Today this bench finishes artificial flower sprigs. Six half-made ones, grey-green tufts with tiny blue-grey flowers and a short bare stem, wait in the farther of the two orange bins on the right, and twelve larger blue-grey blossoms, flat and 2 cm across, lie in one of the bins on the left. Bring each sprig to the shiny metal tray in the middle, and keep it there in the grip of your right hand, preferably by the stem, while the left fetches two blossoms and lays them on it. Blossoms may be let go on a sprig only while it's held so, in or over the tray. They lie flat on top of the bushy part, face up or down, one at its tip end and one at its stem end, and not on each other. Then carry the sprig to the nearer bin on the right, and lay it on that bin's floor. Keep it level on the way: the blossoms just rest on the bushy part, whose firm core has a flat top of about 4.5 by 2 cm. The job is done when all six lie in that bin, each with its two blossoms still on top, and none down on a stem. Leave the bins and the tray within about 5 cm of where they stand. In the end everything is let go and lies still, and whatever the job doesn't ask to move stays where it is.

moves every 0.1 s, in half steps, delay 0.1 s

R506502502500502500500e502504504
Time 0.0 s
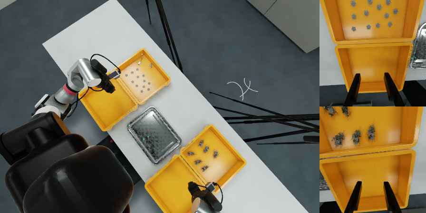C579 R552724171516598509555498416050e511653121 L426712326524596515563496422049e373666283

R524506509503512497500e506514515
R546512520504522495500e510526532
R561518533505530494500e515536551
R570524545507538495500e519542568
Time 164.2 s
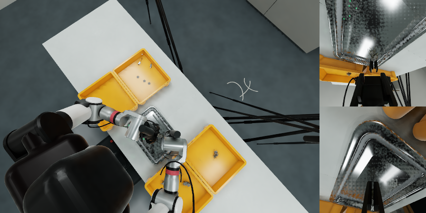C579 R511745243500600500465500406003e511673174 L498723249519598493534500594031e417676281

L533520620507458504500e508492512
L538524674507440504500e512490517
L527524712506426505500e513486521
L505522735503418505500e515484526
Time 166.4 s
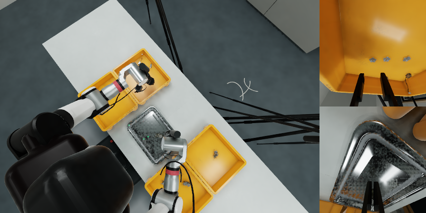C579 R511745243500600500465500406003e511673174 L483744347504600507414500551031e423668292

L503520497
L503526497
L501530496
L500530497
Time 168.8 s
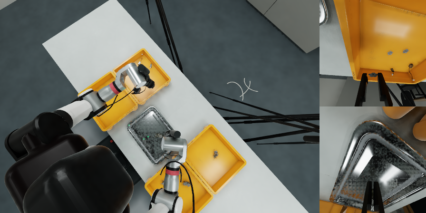C579 R511745243500600500465500406003e511673174 L485729337505600507422500563018e418671290

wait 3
L505500491500506500500e501500498
L522504458500520503500e502504491
L540510411502540504500e504510483
L554514363501560506500e505516473
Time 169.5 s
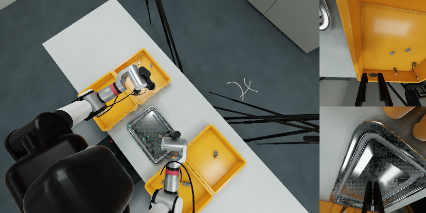C579 R511745243500600500465500406003e511673174 L489730329505600508433498574018e418672288

L553516329501572506500e506518468
L548514301499580504500e504518464
L532510282497582503500e503518461
L516504280496582499500e502518460
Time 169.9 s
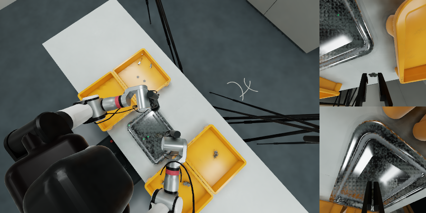C579 R511745243500600500465500406003e511673174 L498732290505600505483496598018e418675282

L497498293494576498500e499516463
L483494320494566498500e500512469
L480490361494550498500e500510474
L484492416496530499500e500506484
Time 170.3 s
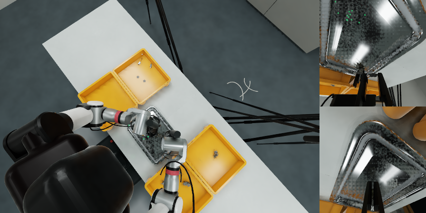C579 R511745243500600500465500406003e511673174 L496731253508600498530499595018e418678276

L494496466498512499500e501502493
L499500492
hold
hold
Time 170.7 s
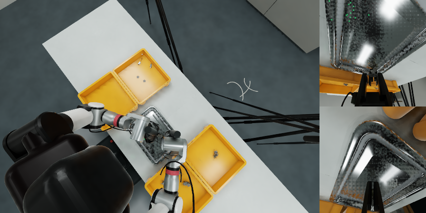C579 R511745243500600500465500406003e511673174 L495731249508600497535500594018e419678274

hold
L508508496
L515518494
L518522494
L519522492498500499500e515494510
L519522492e516492516
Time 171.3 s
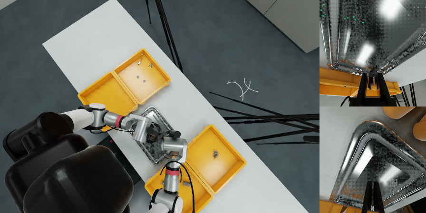C579 R511745243500600500465500406003e511673174 L498735247509600496535501594018e420678274

L513514500
L504510501
L503510500
L501506498498500499514
